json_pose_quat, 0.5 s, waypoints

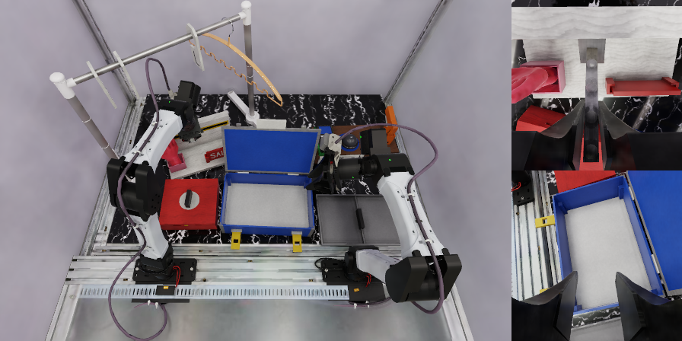R 211 -150 235, 16 90 -41, 96 -23 -14, 40. L 423 241 158, 48 16 -86, 34 -94 1, 13. Camera -171 12 947, 50 0 -86, 0 -100 0
{"right": {"position": [0.211, -0.150, 0.235], "rotation": [0.381, -0.682, -0.489, -0.387], "gripper": 0.040}, "left": {"position": [0.423, 0.241, 0.158], "rotation": [0.039, -0.950, -0.170, -0.258], "gripper": 0.013}}

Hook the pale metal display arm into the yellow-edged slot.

{"right": {"rotation": [0.381, -0.683, -0.489, -0.387], "gripper": 0.041}, "left": {"position": [0.424, 0.240, 0.155], "rotation": [0.062, -0.896, -0.181, -0.400], "gripper": 0.000}}
